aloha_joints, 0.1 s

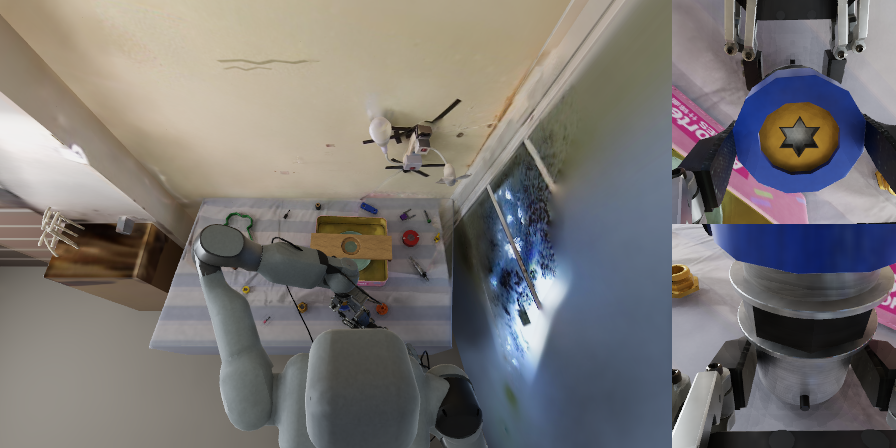R joints -98 70 11 110 -2 3 -17, 304 19 19, 68 65 -34, 69 -72 1, 56. L joints -39 -69 91 -115 -29 41 48, 300 15 90, 0 0 -100, -74 68 0, 71. Camera 36 25 1293, 43 1 -90, 0 -100 -1
[-0.680, -1.211, 1.593, -2.015, -0.500, 0.709, 0.841, 0.71, -1.706, 1.220, 0.194, 1.925, -0.031, 0.054, -0.298, 0.56]

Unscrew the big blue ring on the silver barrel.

[-0.871, -1.344, 1.777, -2.023, -1.065, 0.726, 0.438, 0.56, -1.707, 1.220, 0.194, 1.925, -0.031, 0.054, -0.298, 0.42]
